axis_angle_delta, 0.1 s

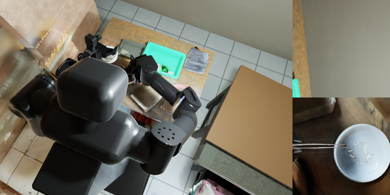R 359 33 40, -12 10 -99, 67 74 0, 8. L 464 215 219, 95 -18 -25, -18 -98 1, 107. Camera -18 -194 1112, 27 11 -96, 38 -92 0

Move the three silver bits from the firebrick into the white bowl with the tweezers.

right position: -0.2 0.1 -1.1; rotation: 0.67 0.66 -0.35 2.8; gripper: 0.3
